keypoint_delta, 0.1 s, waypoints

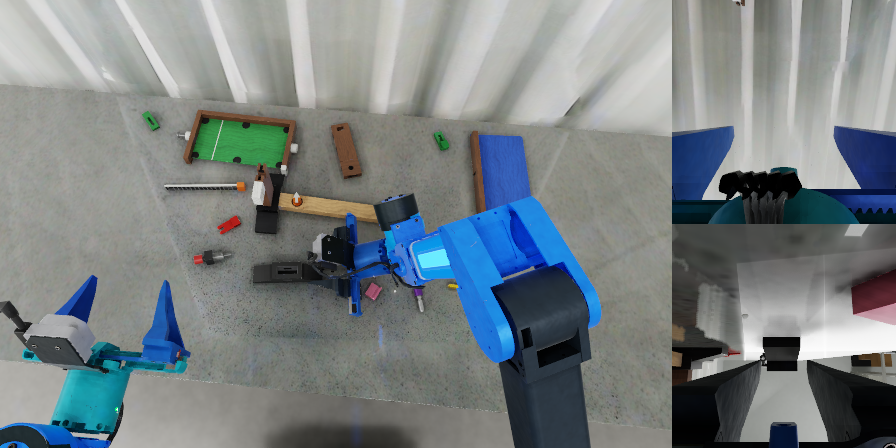R -37 724 212, -86 51 -2, 2 0 -100, 41. L -234 474 117, 8 9 99, -100 5 8, 84. Camera 750, 0 92 38, 100 0 0

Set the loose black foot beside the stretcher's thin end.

R499499501498498502499499493 L500500500
